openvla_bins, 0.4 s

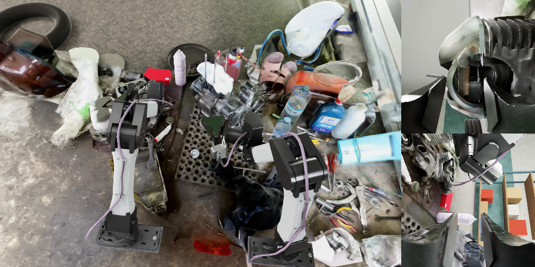R 17 -37 926, -96 -17 20, -4 -64 -77, 32. L -355 -102 1008, -97 -13 19, 7 59 80, 53. Camera 1012, 2 -52 -85

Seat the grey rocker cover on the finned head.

128 128 128 128 128 128 92 121 128 128 128 128 128 152
